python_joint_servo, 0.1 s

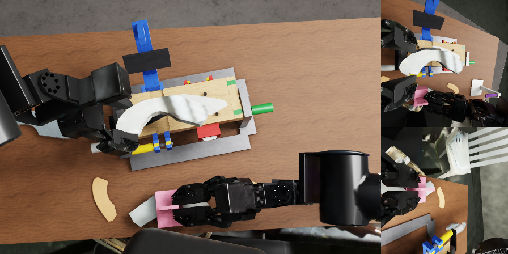R joints -64 -63 107 -137 -40 16 9, 195 22 300, -4 82 -57, 100 4 0, 7. L joints 79 118 86 -130 72 57 -29, 350 97 422, 0 -50 -86, -99 -12 7, 53. Camera 163 0 1266, 20 -1 -98, -6 -100 0
right.servo_j([-1.114, -1.107, 1.871, -2.389, -0.691, 0.286, 0.156])
right.gripper.move(0.007)
left.servo_j([1.386, 2.057, 1.492, -2.272, 1.254, 0.992, -0.499])
left.gripper.move(0.053)

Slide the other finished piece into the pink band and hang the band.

right.gripper.move(0.004)
left.servo_j([1.365, 2.037, 1.504, -2.291, 1.266, 1.003, -0.508])
left.gripper.move(0.040)
